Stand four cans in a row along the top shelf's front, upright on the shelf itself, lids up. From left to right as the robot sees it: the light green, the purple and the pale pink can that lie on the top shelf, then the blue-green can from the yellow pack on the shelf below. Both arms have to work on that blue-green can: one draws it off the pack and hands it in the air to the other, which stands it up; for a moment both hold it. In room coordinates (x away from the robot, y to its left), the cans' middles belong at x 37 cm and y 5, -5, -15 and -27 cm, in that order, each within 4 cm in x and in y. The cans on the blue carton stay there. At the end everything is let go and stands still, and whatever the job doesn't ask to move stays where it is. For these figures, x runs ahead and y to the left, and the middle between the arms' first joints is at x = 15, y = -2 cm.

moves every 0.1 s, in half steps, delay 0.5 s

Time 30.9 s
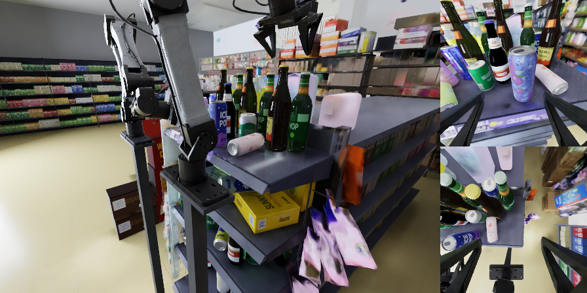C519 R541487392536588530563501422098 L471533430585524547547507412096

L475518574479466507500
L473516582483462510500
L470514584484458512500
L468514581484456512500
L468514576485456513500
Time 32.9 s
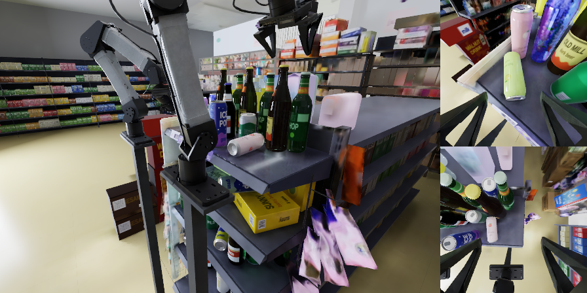C519 R541487392536588530563501422098 L452541476521557579596502473086

L506496503
L505496501
L505496501
L504496502
hold
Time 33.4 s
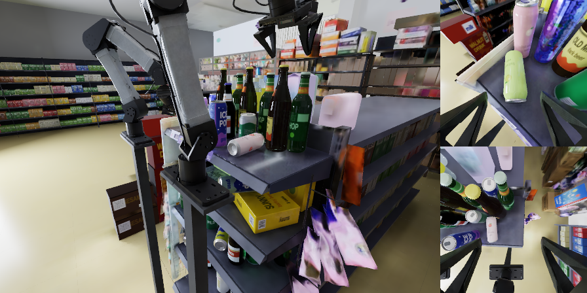C519 R541487392536588530563501422098 L453543477518558579597503476086

hold
hold
hold
L503514505
L507530512
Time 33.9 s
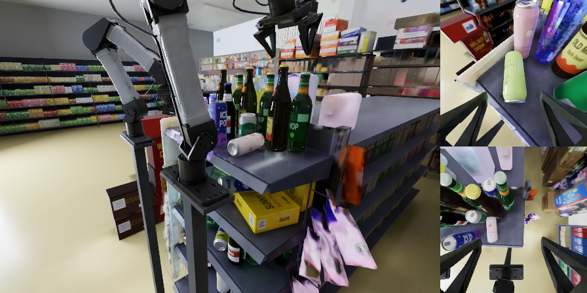C519 R541487392536588530563501422098 L453542478518558579597502477086

L498548517
L481560520502502515500
L478556517501502518500
L477548513501504518500
L478544510500504516500
L477540508500504516500
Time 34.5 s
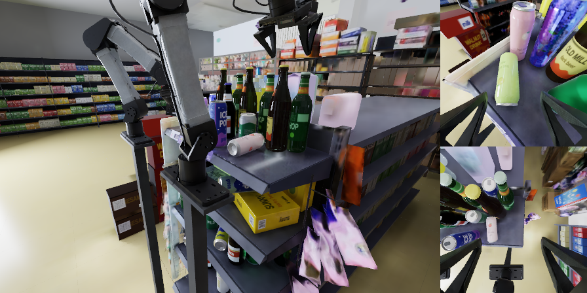C519 R541487392536588530563501422098 L458545480521557579598493479086

L477536508502502515500
L478532506501502513500
L478530506501502513500
L478530506500502512500
L480530505500502512500
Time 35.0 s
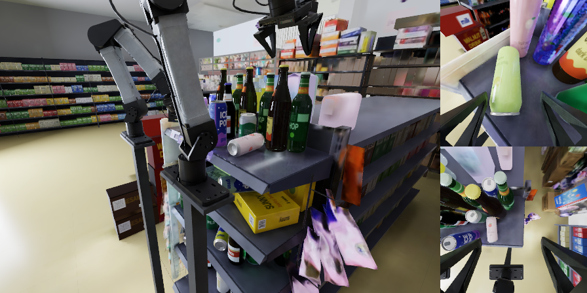C519 R541487392536588530563501422098 L458551482520558579598495479086

L476526502500502512500
L477522500500502512500
L477518500501502511500
L479516500500502509500
L478514499500502509500
